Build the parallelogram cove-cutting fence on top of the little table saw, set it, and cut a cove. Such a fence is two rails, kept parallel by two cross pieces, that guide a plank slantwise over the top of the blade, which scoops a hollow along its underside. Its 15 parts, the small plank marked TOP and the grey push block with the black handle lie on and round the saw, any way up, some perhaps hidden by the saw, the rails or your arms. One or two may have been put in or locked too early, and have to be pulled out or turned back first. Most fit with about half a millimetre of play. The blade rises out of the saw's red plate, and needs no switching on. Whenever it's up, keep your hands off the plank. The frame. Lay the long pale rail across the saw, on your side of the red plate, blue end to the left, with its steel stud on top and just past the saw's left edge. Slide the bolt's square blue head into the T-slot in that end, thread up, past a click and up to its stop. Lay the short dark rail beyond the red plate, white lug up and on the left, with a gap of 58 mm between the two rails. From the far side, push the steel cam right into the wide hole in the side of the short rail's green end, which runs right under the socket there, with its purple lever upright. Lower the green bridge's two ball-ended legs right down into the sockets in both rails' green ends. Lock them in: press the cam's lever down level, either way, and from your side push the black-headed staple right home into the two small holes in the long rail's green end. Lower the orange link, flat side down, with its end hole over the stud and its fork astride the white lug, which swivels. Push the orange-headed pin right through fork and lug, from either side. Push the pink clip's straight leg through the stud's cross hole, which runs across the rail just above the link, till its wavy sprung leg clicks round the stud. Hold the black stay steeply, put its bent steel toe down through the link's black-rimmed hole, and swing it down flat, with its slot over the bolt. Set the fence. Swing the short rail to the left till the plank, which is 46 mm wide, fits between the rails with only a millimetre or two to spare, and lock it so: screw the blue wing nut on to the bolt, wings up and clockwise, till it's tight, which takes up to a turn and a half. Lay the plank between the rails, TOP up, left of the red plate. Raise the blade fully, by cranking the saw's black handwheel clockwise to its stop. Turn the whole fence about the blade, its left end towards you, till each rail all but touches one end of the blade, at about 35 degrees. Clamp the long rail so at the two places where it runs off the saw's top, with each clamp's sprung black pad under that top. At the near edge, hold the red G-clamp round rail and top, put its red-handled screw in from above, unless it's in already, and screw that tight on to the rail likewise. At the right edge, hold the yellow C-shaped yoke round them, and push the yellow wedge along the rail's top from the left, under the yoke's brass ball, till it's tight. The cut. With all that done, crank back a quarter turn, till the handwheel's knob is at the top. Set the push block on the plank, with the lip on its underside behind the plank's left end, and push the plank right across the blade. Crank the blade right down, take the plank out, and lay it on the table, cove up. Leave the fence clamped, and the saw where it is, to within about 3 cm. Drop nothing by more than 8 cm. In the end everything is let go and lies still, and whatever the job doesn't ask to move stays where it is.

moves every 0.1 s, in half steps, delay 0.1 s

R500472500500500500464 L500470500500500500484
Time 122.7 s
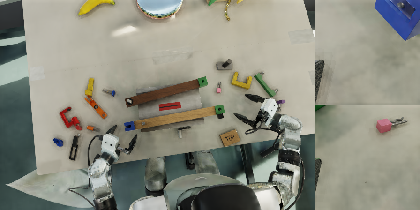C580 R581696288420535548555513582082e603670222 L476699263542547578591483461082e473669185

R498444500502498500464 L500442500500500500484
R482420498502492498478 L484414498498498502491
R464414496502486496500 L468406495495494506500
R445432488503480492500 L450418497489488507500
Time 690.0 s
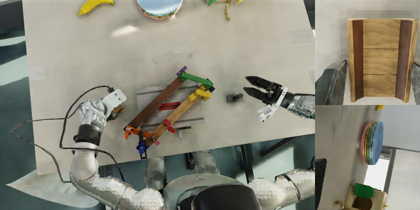C580 R574665301419534547471406518074e609631243 L462702281515598511563499422046e459637236

L486500500
L486498500
L486498502
L486498502
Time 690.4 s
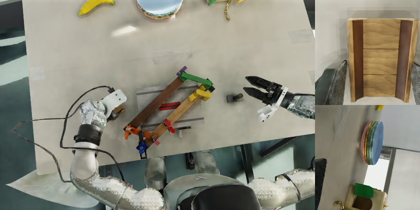C580 R574665301419534547471406518074e609631243 L462703281515598511562499422046e459637236

L488498503
L494498501
L498498502
hold
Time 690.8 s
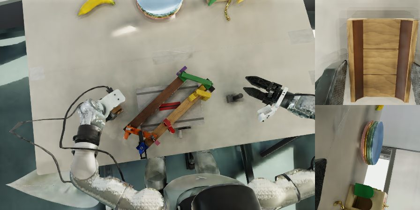C580 R574665301419534547471406518074e609631243 L460703281513598511563500422046e459637236

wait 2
L500504502
L500510502504500500490
L498514502
L502516500504500498490
L504514502
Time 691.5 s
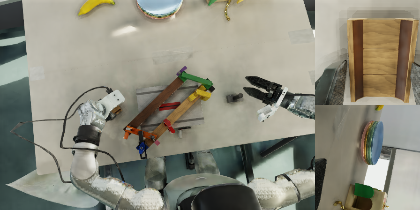C580 R574665301419534547471406518074e609631243 L459704281512598513563503422046e459638235

L506512501
L506510503
L506506501
L506504501
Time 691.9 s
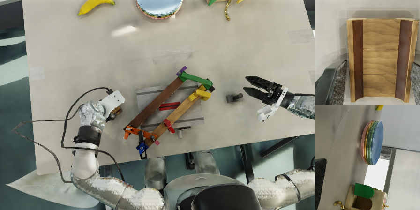C580 R574665301419534547471406518074e609631243 L459706281511598514563504422046e459639235

L506502501
L506502501
L506502501
L506502501
L506502499
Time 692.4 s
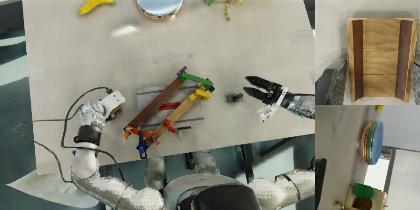C580 R574665301419534547471406518074e609631243 L459706281512598514563503423046e459639235

L504502498
L504502498
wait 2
L502502500500500500514
L502502500500500500512
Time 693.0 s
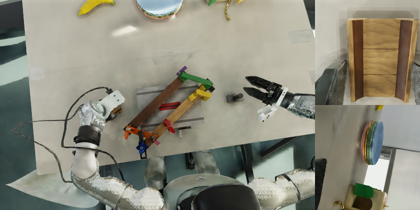C580 R574665301419534547471406518074e609631243 L459706281512598514564503423046e459639235

L502502498500500500510
L496498500
L494498499
L494498499
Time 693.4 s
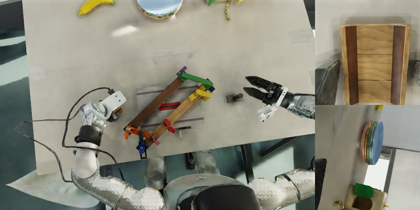C580 R574665301419534547471406518074e609631243 L461707281513598514563503422057e459639235

L494498501
L496498502
hold
hold
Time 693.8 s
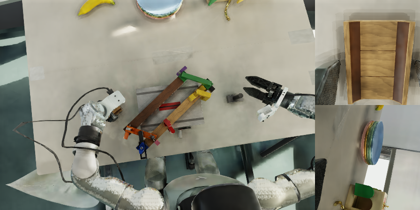C580 R574665301419534547471406518074e609631243 L460706281513598514564503423057e459639235

hold
L498470498
L494440495
L488416501505496492500
L483410506510494485500
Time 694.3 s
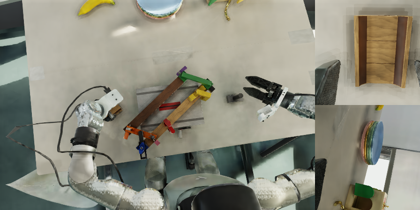C580 R574665301419534547471406518074e609631243 L458699281513598516564504424057e458635234

L474404517519488476500
L471400527523484470500
L468400533528482467500
L466398535528482467500
